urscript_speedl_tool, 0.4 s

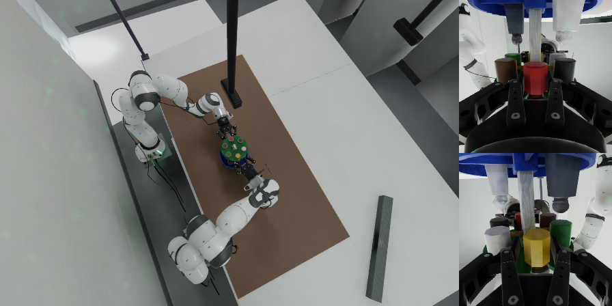R 50 1242 375, -59 2 81, -81 -4 -59, 49. L 11 1242 477, 36 2 -93, 93 0 36, 35. Camera 1453, 0 95 31, 100 0 0

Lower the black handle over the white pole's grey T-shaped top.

speedl(in_tool([0.002, -0.001, -0.045, -0.01, 0.00, 0.00]), a=5) # right
rq_move(113) # right
speedl(in_tool([0.000, 0.000, 0.000, 0.00, 0.00, 0.00]), a=5) # left
rq_move(254) # left
